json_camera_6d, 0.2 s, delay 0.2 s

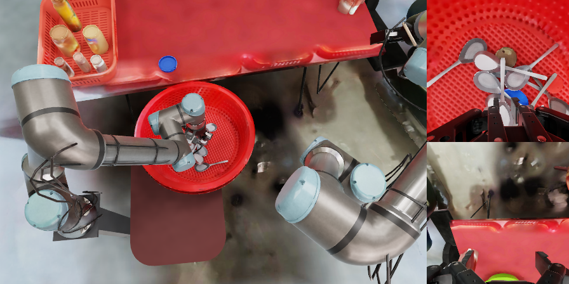R 501 -298 842, -4 -16 99, -99 11 -2, 87. L -66 -19 1245, 0 34 94, -90 -40 15, 22. Camera 1116, -1 -34 -94
{"right": {"position": [0.501, -0.298, 0.842], "rotation": [0.108, 0.980, 0.166, -0.993, 0.113, -0.020], "gripper": 0.087}, "left": {"position": [-0.066, -0.019, 1.245], "rotation": [-0.430, 0.848, -0.312, -0.903, -0.404, 0.147], "gripper": 0.022}}

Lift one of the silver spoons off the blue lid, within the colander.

{"right": {"position": [0.501, -0.298, 0.842], "rotation": [0.108, 0.980, 0.166, -0.993, 0.113, -0.020], "gripper": 0.087}, "left": {"position": [-0.066, -0.015, 1.254], "rotation": [-0.432, 0.848, -0.308, -0.902, -0.406, 0.146], "gripper": 0.021}}
